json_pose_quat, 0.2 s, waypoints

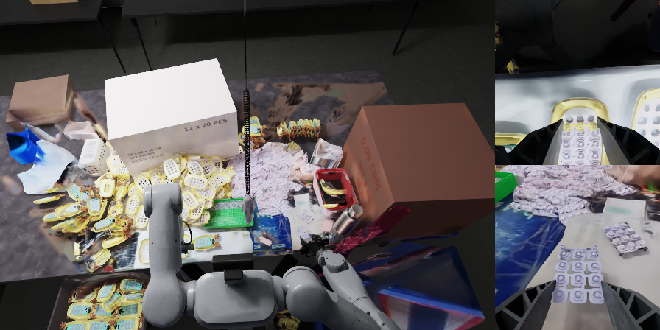R 311 -326 38, 75 28 -60, 33 -94 -3, 41. L 268 265 33, 0 0 -100, -1 100 0, 31. Camera -126 -27 1407, 53 -3 -85, -5 -100 0
{"right": {"position": [0.311, -0.326, 0.038], "rotation": [0.087, -0.883, -0.144, -0.438], "gripper": 0.041}, "left": {"position": [0.268, 0.265, 0.033], "rotation": [0.002, -0.006, 1.000, 0.000], "gripper": 0.031}}

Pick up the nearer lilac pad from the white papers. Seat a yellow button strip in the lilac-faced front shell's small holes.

{"right": {"position": [0.310, -0.326, 0.037], "rotation": [0.089, -0.882, -0.143, -0.439], "gripper": 0.034}, "left": {"position": [0.268, 0.265, 0.021], "rotation": [0.002, -0.006, 1.000, -0.001], "gripper": 0.024}}
